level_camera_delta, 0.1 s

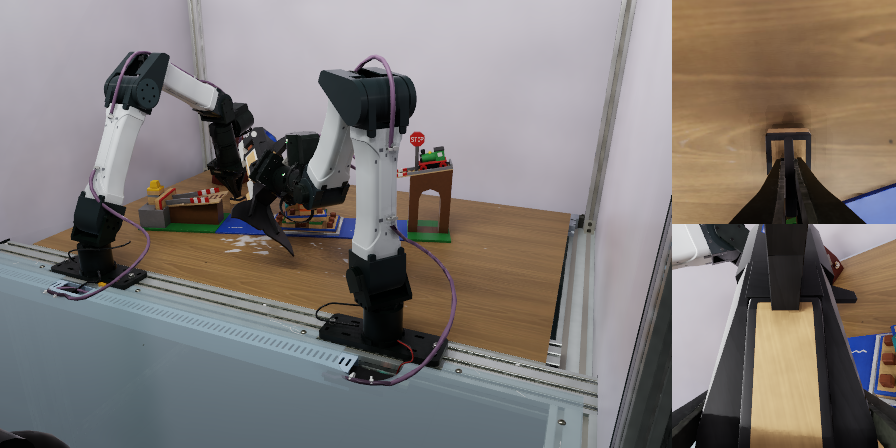R -151 338 1142, -54 12 83, 67 66 34, 63. L -267 460 1403, 11 97 21, 89 0 -45, 5. Camera 503, 0 37 93, 100 0 0

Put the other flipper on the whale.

R512490508492518537488 L509426487502496496495
